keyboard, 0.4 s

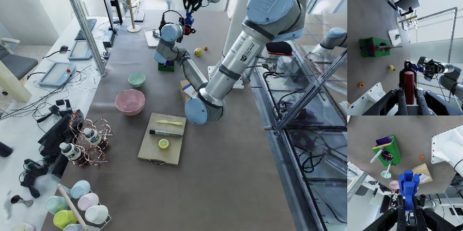R 105 566 1253, -29 66 -70, 93 1 -37, 21. L 64 581 1080, 27 41 87, 12 -91 40, 27. Camera 1000, 1 81 59, 100 -1 0

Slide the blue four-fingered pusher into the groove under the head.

R> a6 r45 s30 k10 q3 j3 x21 L> x27
